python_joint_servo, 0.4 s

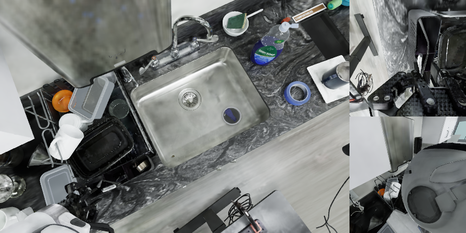R joints 39 20 -9 -105 -15 120 137, 564 261 247, 9 -28 -96, 98 -16 14, 29. Camera 491 14 975, 19 -12 -97, -56 -83 0
arm.servo_j([0.680, 0.355, -0.161, -1.828, -0.269, 2.094, 2.394])
arm.gripper.move(0.029)

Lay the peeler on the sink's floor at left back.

arm.servo_j([0.676, 0.373, -0.160, -1.841, -0.274, 2.132, 2.374])
arm.gripper.move(0.030)
